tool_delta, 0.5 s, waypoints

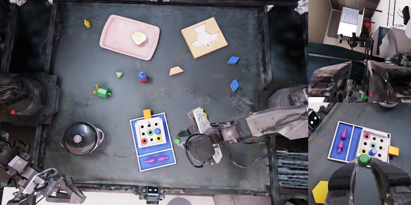R 76 579 -26, -73 66 -20, -41 -17 90, 16. L -191 506 -172, 85 5 -53, -14 98 -14, 29. Camera 708, 0 99 15, 100 0 0

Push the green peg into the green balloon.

R524541553491520525485 L499500500500500500501
